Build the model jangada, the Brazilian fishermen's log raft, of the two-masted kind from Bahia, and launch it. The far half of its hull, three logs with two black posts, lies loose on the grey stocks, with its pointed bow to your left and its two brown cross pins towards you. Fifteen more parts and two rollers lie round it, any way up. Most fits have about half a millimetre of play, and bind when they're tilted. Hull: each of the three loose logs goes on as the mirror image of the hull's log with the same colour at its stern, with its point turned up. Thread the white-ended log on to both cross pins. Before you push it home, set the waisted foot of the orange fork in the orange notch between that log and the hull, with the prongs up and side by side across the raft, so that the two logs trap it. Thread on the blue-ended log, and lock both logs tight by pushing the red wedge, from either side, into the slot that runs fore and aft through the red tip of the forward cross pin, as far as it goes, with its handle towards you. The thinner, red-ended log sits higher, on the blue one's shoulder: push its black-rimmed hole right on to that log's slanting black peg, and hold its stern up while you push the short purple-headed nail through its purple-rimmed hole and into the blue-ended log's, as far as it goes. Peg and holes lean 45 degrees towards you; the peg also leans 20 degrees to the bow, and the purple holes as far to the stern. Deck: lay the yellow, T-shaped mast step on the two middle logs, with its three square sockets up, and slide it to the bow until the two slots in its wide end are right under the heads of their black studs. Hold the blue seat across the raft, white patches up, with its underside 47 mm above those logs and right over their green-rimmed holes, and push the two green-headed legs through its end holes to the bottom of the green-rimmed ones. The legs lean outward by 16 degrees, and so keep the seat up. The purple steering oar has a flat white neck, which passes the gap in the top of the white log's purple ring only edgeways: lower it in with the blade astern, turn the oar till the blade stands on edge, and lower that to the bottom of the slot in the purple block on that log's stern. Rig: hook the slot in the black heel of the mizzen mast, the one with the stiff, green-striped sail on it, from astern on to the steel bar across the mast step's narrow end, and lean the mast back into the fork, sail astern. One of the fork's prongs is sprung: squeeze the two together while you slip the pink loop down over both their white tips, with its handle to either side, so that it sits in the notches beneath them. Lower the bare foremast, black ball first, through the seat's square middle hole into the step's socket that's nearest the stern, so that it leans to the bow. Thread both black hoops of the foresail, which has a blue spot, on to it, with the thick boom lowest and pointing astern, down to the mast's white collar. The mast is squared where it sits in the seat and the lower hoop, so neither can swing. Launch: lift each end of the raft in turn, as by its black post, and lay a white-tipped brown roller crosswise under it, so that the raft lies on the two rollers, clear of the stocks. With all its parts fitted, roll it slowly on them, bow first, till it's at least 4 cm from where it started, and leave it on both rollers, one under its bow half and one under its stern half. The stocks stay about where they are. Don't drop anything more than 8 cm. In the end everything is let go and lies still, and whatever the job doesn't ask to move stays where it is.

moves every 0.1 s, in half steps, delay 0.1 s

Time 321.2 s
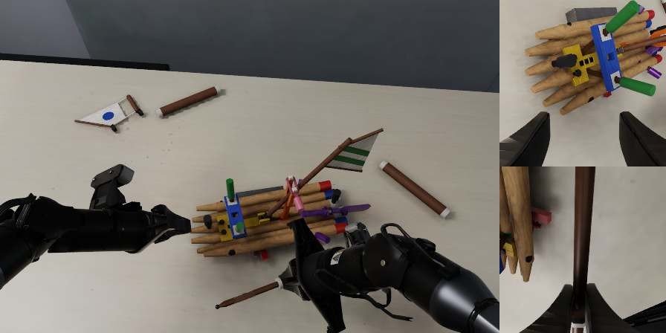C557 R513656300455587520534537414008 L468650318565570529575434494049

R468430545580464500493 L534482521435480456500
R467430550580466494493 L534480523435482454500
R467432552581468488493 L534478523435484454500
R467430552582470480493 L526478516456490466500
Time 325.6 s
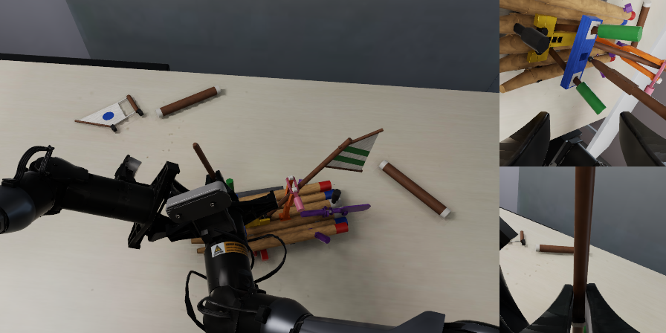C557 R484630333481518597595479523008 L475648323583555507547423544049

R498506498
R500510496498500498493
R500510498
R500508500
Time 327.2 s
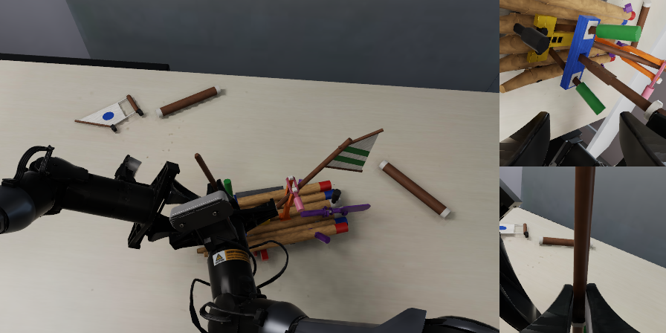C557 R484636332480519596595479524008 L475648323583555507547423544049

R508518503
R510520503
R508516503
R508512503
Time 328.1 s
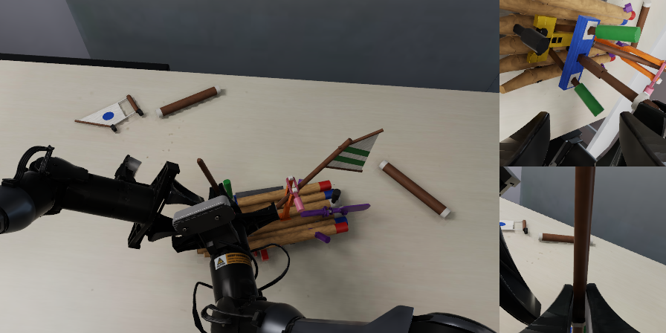C557 R485639332480519596595479524008 L475648323583555507547423544049

R506502503
R504500502
hold
hold
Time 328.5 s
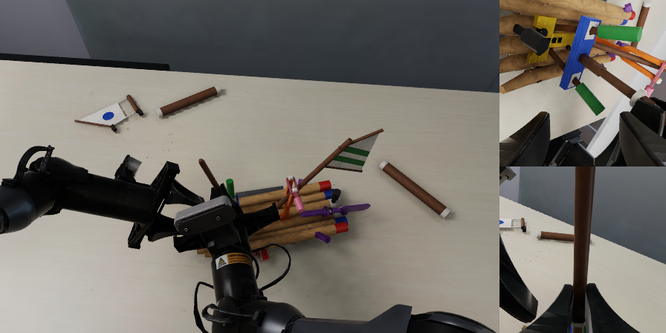C557 R485639332481519596595478523008 L475648323583555507547423544049

hold
R502504502
R502508500
R502514500
R502514498
R500514498
R500514498502496498492
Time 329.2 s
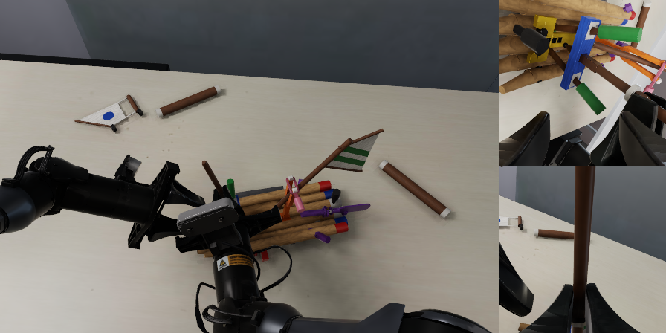C557 R486641332482519596595479522008 L475648323583555507547423544049

R500516498
R500516498
R500516500
R500514500
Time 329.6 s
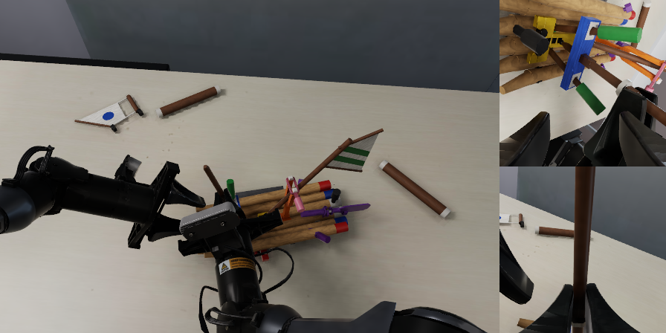C557 R487644332481519596595478523008 L475648323583555507547423544049

R500510500
R500508498
R500506500
R498506500
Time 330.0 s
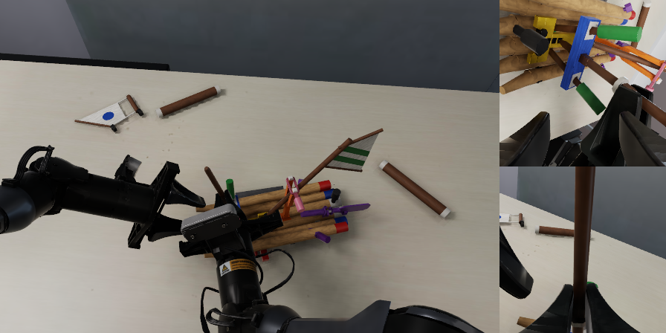C557 R487644332481518596595479523008 L475648323583555507547423544049

R498506500
R498506500
R500504500
R500504500
R500504500
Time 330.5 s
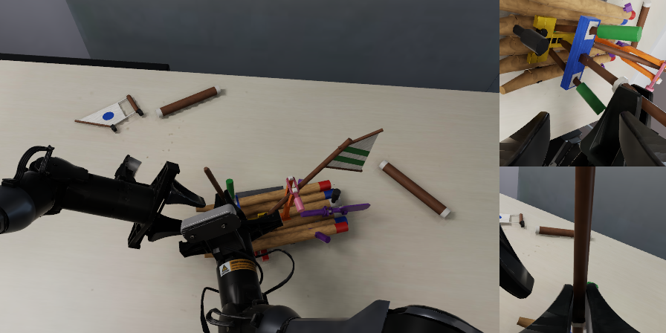C557 R487644332480518596595478523008 L475648323583555507547423544049

R500504500
R500504500
R500504500
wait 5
R500502500500500500515
R500502500500500500515
R500502498500500500512
R498492498
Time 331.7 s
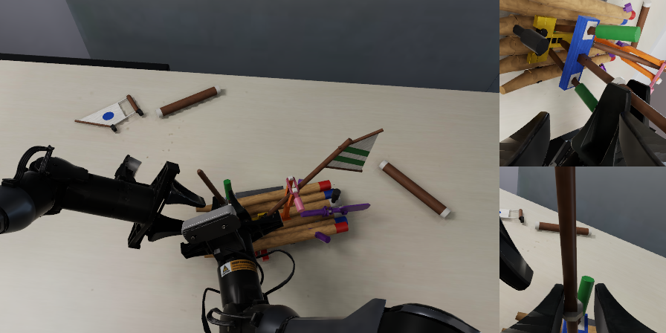C557 R487646332481519596594477524022 L475648323583555507547423544049

R498492498
R498492498
R498492498
R498492498
R498494498
R498494498
R498494498
R498494500
R500494500
R500494500
R500494500
R500496500
hold
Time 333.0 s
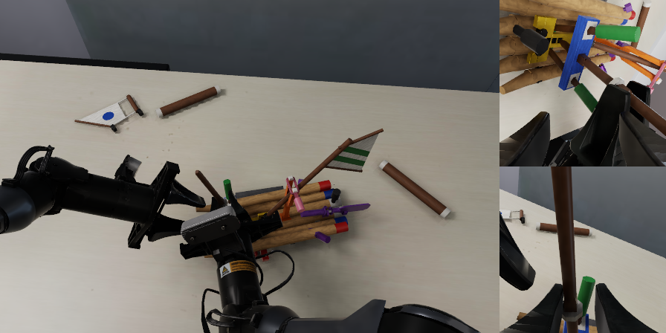C557 R487646332480519596594477524022 L475648323583555507547423544049

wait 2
R497490494500498504500 L493504511502498504500
R495484488501496506500 L486510522501498510500
R500484464501488510500 L466516560505498528487
R506490443501482514500 L447526596506496544487
R528502441490470519500 L430534624510494557489
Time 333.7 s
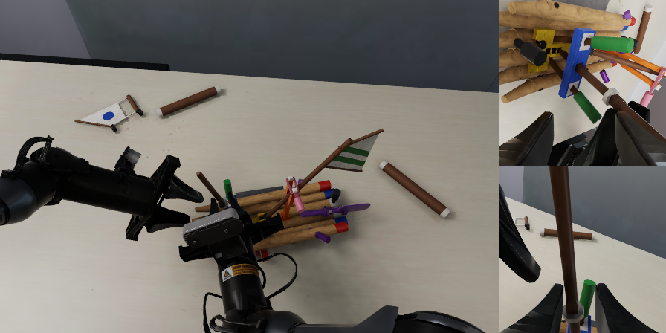C557 R487643329477517596595481526022 L473648328579561507553426541041

R547508449478462522500 L423540634511494565495
R558514460468460523500 L418540641513490569500
R559518466462464524500 L414538643517486571500
R557520468462470522500 L416536643521484568500
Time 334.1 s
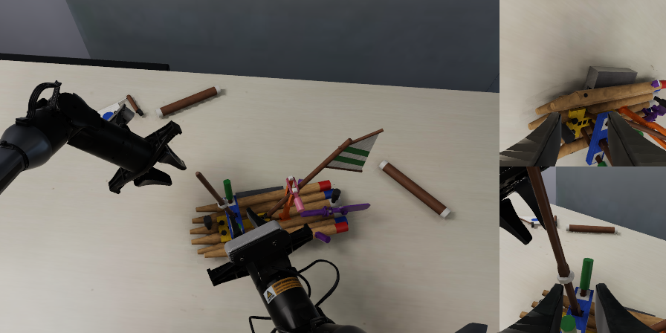C557 R495642321457522588590498544022 L462652350554583513575445538033

R559522470460476518500 L418532643523482568500
R561522470461482512500 L418530643527480564500
R563524470463488508500 L416528643528478561500
R565526469466494501500 L416526645534476559500
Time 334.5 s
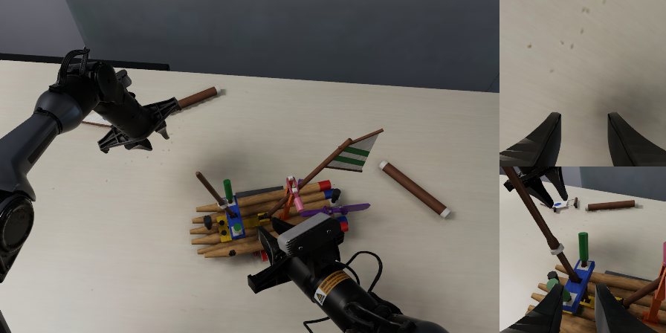C557 R507643316443533575582521553022 L448657375516595529588474539033

R567526471469496495500 L416524645536476559500
R569524471473500487500 L418520647540476556500
R571524471476504482500 L420518647544478554500
R574524472483508474500 L429532634541482544500
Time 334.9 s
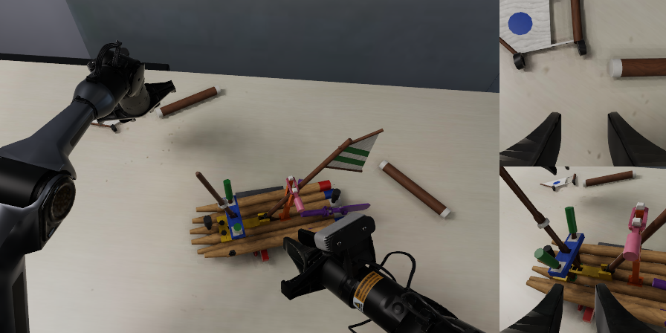C557 R517645312443544569582526551022 L435662398481587546588494548033

R578524474489510469500 L438544621538486534500
R596524472500514456500 L462534578524494520500
R611522469511520447500 L480516542515498511500
R586520479510516459500 L492498519508500503500
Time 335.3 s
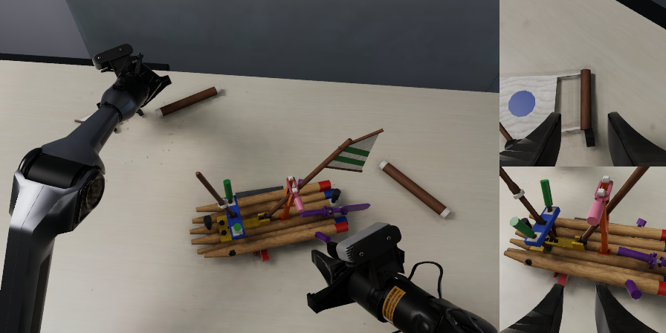C557 R528646307453553571587514547022 L428669410466577554585501552033

R554514493504512476500 L495490513508500501500
R522508502499506490500 L497492512506500501500
R514506503497506494500 L495494511
R515506505499506494500 L497496508
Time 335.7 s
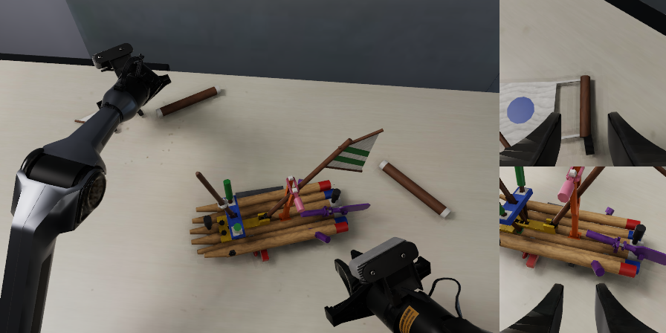C557 R535647305463555575590502544022 L428668412466575556585500552033

R513504505499506494500 L496500504
R511502505 L498502502
R506500503
hold
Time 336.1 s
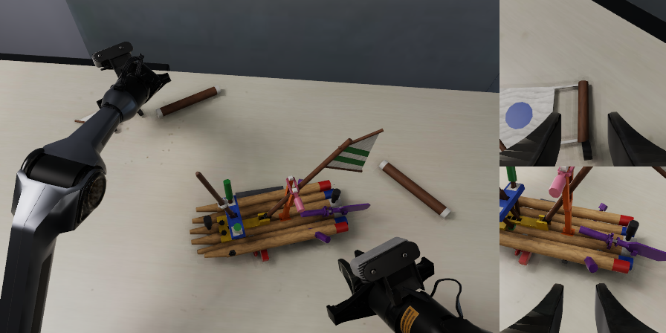C557 R537648305466556576591499541022 L428668412465574557585500552033

hold
hold
hold
hold
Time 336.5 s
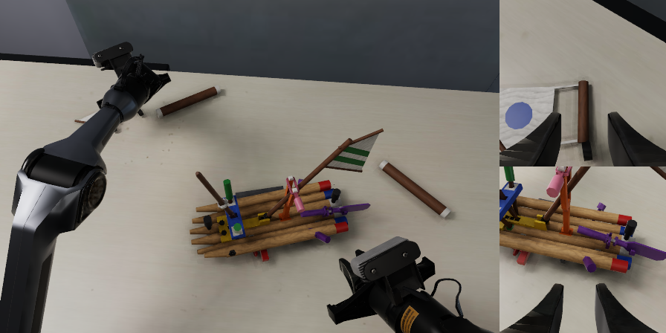C557 R537648305466556576591500541022 L428668412465574557585500552033

hold
hold
L494518505
L491536511
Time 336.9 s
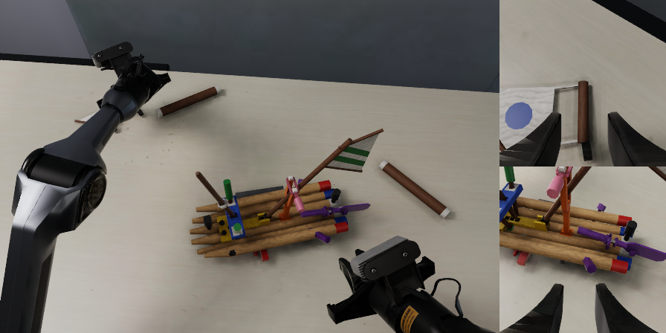C557 R537648305466556576591500541022 L428668413465574557585500552033

L489546515
L491546515
L493536513
L497518510
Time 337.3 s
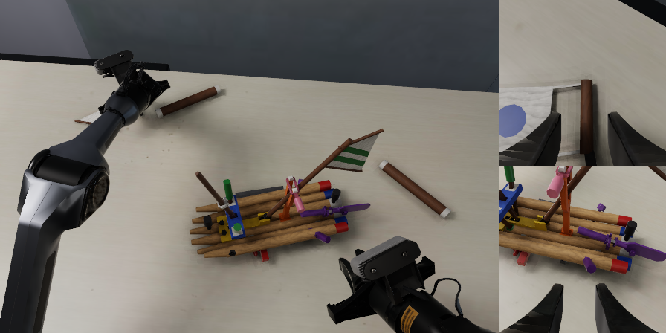C557 R537648305466556576591499541022 L426676414465575556585500552033

L499512508
L499510508
L499514508
L499516508
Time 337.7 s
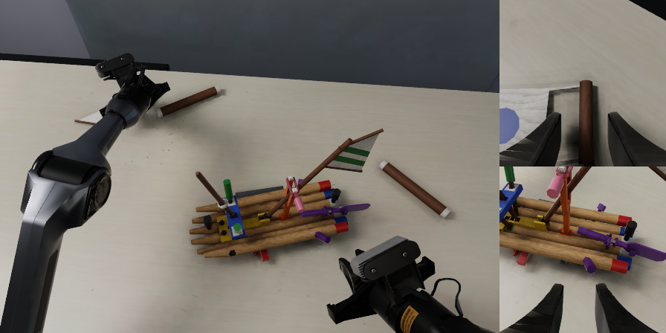C557 R537648305466556576591499541022 L425678416465575557585500552033

L499518508
L499516508
L499510506
L498504504
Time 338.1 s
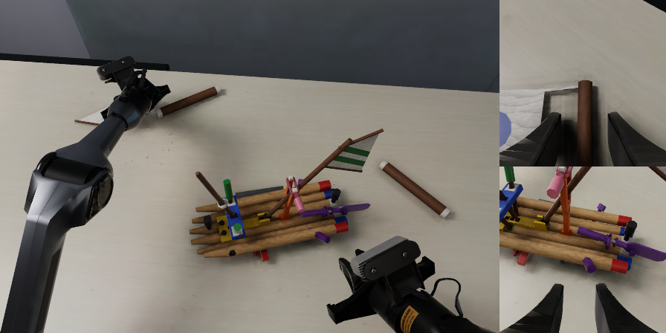C557 R537648305466556576591499541022 L425681416465575557585500552033

hold
hold
hold
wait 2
L502500500498500500467
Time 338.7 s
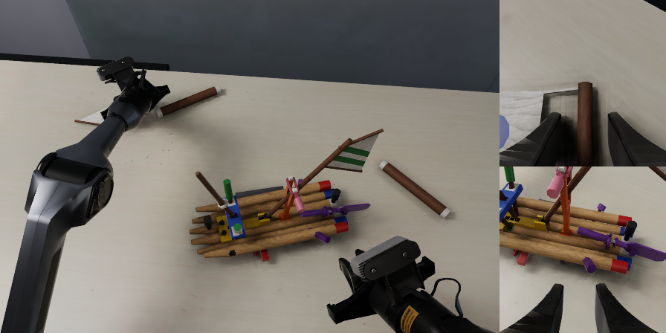C557 R537648305466556576591499541022 L425681417465575557585500552033

L502500500498500500467
L500500498498500500482
L499504494498500500490
L499504494498498500491
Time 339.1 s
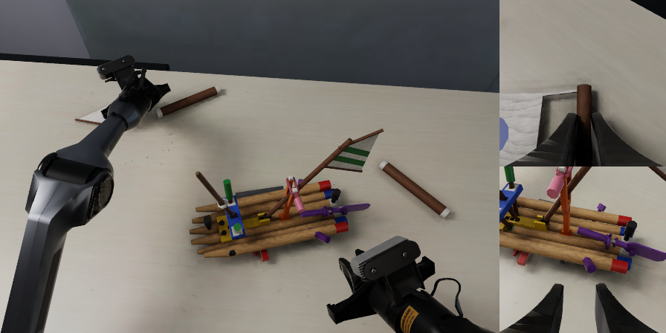C557 R537648305466556576591499541022 L425681418466574558586499552010

L499504494498498498490
L500502496
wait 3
L497494492496500500490
L497488486494498501491
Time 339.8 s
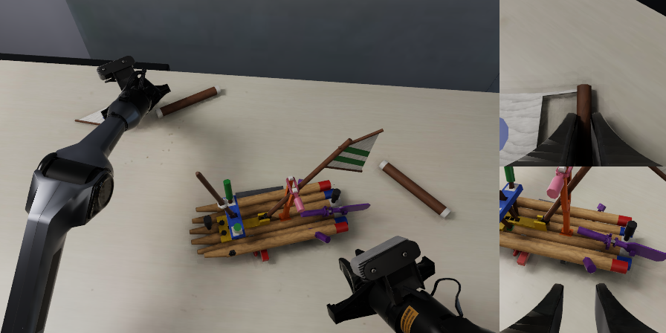C557 R537648305466556576591499541022 L425681417466575557585499552010

L490466477494500501491
L483444470494500501491
L481420448496504502491
L479406428496508502490
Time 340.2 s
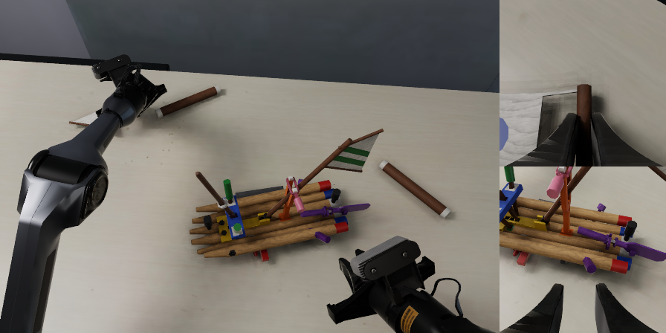C557 R537648305466556576591499541022 L423677412465577553585502553010

L498408398496516504490
L516414384499524506490
L540432373502528504490
L557444372504532502490
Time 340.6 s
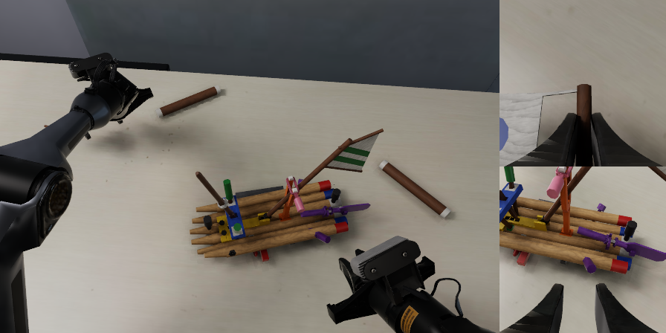C557 R537648305466556576591499541022 L421662393467579551588506548010

L572460374508538497490
L580470375510542495490
L586480377512546495490
L590486378513550493490
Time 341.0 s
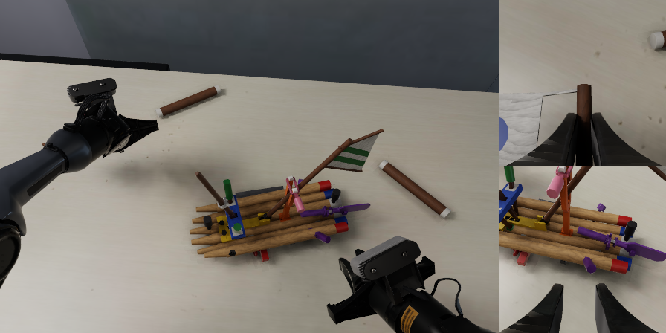C557 R537648305466556576591499541022 L433656367480579558596504527010

L596490378515554490490
L600494377515558486490
L604498375515562484490
L606502373514566482490
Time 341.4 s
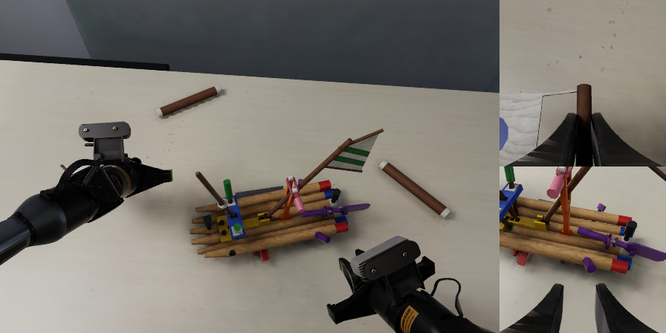C557 R537648305466556576591499541022 L447655345503576565600498498010

L608504371512570483490
L607504369512574481490
L607502365510578479490
L604500359508580479490
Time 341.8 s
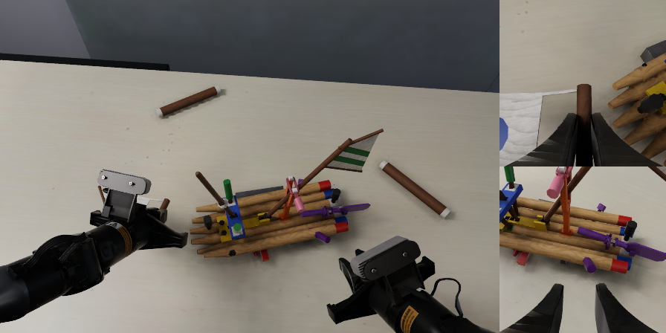C557 R537648305466556576591499541022 L460657326530571563593491466010

L602496355508582479490
L598494351506586481490
L591492348506588483490
L587490345505592485490
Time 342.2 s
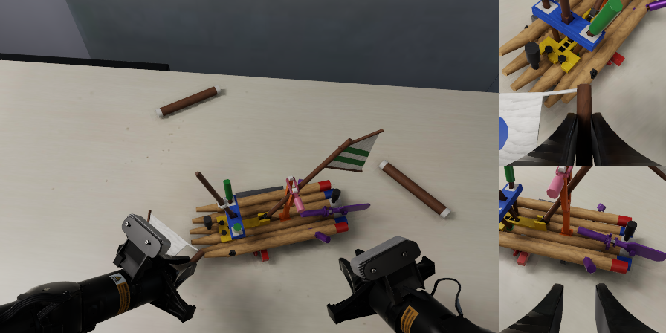C557 R537648305466556576591499541022 L475657303561565545569484429010

L581490347505594489490
L575490350505596493490
L573502370508594501490
L576508392513594507490
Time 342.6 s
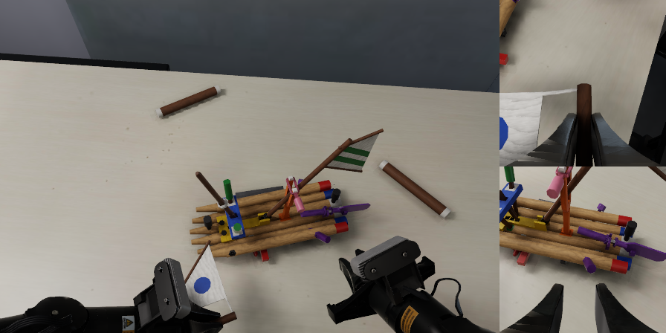C557 R537648305466556576591499541022 L488656280579560511525485404010

L584538451518586514490
L585566502522578520490
L567588548522558518490
L547596572518542514490
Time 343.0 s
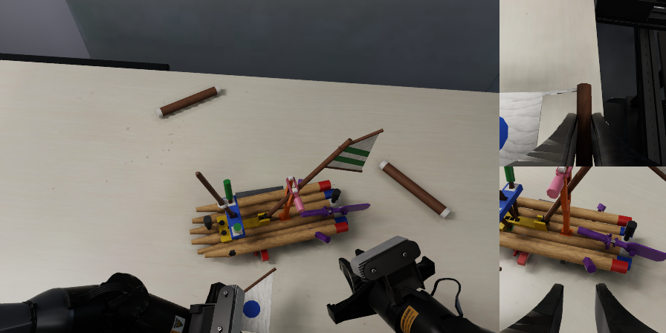C557 R537648305466556576591499541022 L501664274571569483483493402010

L526592562511526509490
L517582547507518505490
L510548521502510502490
L513518509500506498490
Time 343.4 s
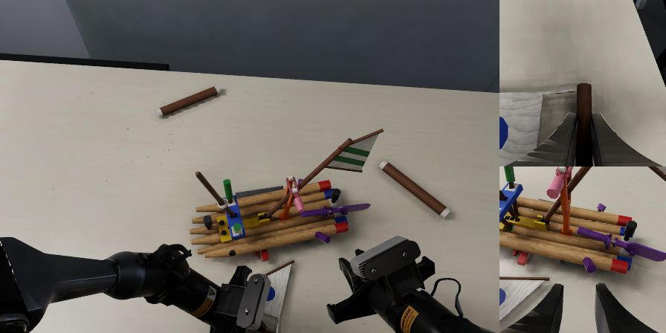C557 R537648305466556576591499541022 L504680284562575479470498405010

L512500501
L510498499
L510498497
L510498499
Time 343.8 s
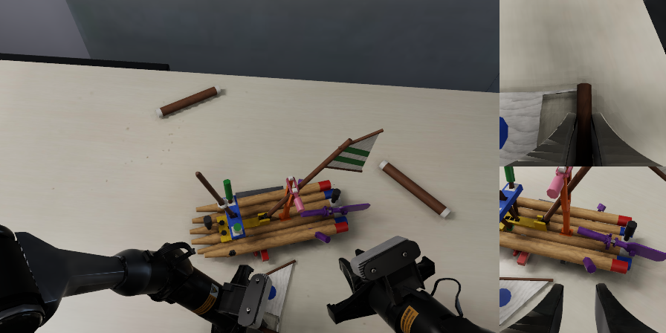C557 R537648305466556576591499541022 L504681285562575478468499405010

L508498499
L506498497
hold
hold
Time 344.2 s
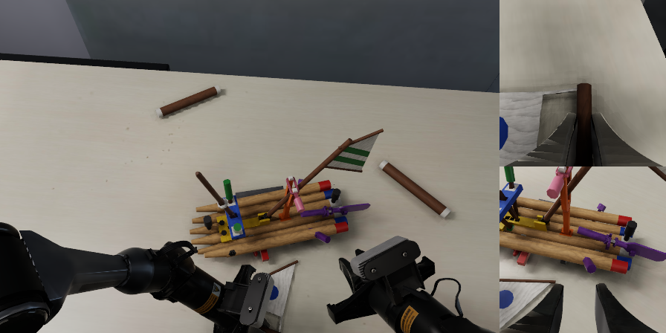C557 R537648305466556576591499541022 L505681285563575477468498405010

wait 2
L500500500500500500517
L500500500500500500517
L500500500500500500513
hold
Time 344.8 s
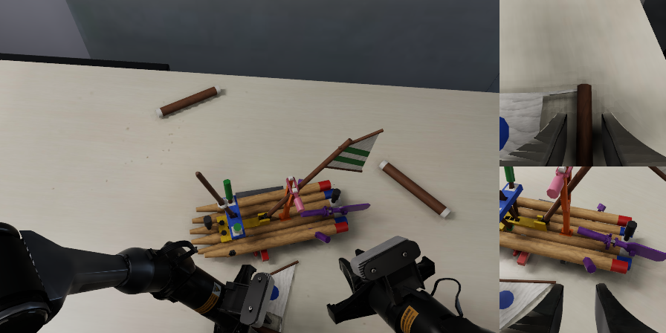C557 R537648305466556576591499541022 L505681285563574477468498405025

hold
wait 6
R491506495498492498500 L494496497
R483512492498486496500 L489490495
R451530473491466495510 L482468498496494500500
